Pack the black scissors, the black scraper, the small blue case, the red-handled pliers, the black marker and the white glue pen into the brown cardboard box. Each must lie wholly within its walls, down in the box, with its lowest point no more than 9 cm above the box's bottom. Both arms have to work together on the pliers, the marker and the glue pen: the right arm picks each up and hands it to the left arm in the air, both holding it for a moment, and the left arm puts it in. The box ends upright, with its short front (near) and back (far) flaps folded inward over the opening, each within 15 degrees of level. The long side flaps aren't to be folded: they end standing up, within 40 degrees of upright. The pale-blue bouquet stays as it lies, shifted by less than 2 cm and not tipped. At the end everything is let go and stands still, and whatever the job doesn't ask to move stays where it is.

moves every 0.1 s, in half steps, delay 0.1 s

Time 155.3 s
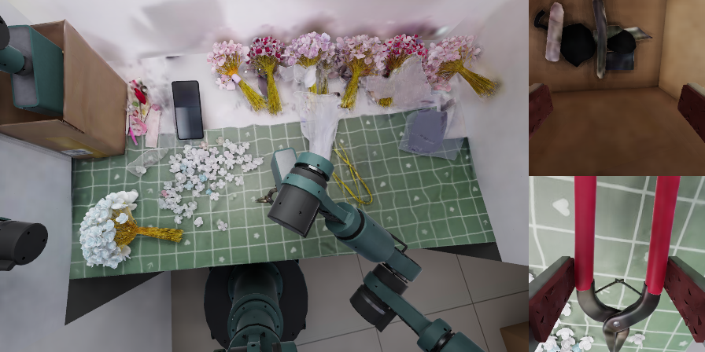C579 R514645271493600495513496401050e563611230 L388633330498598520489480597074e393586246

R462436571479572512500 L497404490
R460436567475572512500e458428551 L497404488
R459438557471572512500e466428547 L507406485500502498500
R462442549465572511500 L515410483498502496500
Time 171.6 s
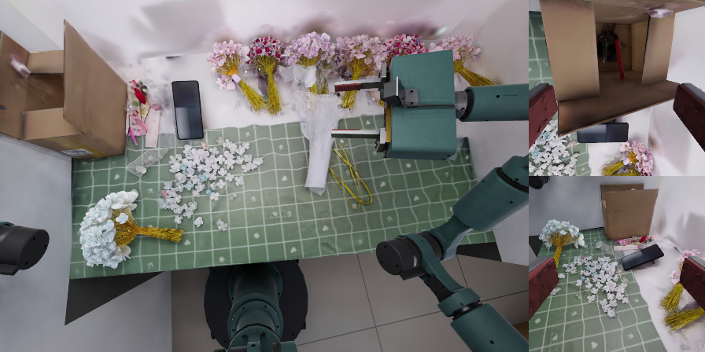C579 R530586296407534511511499599074e583614239 L388591307487591539490460591068e392590244

hold
hold
hold
hold
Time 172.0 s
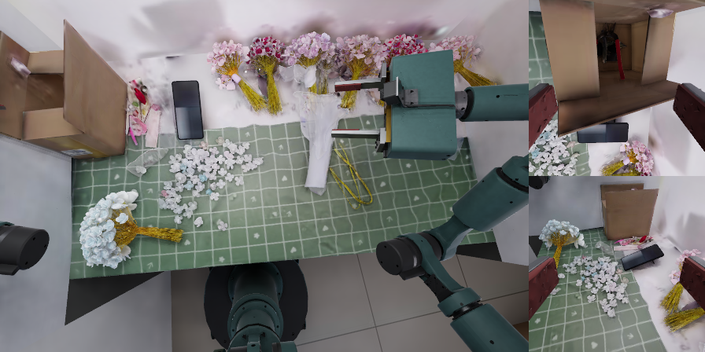C579 R530586296407534511511499599074e583614239 L388591307487591539490460591068e392590244

hold
hold
hold
hold
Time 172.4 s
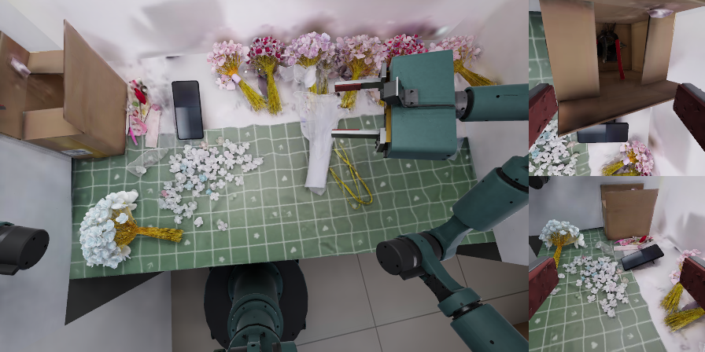C579 R530586296407534511511499599074e583614239 L388591307487591539490460591068e392590244

done
